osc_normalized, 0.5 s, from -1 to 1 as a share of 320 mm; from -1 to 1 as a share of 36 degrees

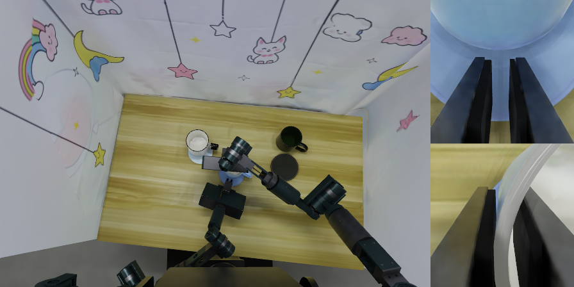R 406 -13 75, 18 -2 -98, -9 -100 1, 7. L 341 -29 20, 62 -22 -75, -34 -94 -1, 7. Camera 224 25 1170, 23 0 -97, -1 -100 0

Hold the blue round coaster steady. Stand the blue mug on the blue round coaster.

[0.000, 0.002, -0.007, 0.000, 0.002, 0.013, 0.26, 0.000, 0.000, 0.000, 0.000, 0.000, 0.000, 0.83]
